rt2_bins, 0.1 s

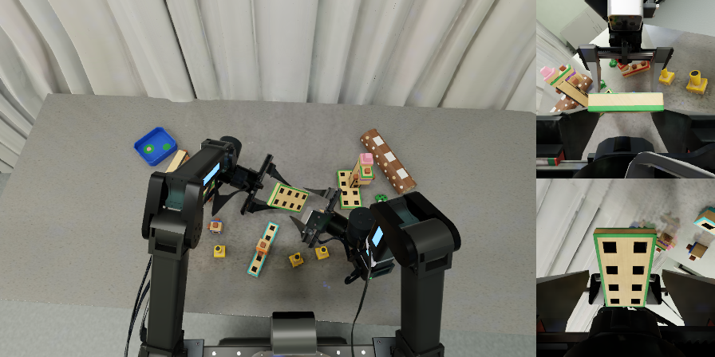R 367 -43 123, 61 76 -23, -74 45 -50, 83. L 384 6 142, -24 -87 -43, -74 45 -50, 63. Camera 55 30 936, 43 1 -90, -1 -100 -2

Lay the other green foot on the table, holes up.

0 129 130 127 128 128 128 2 128 128 128 128 128 128 185
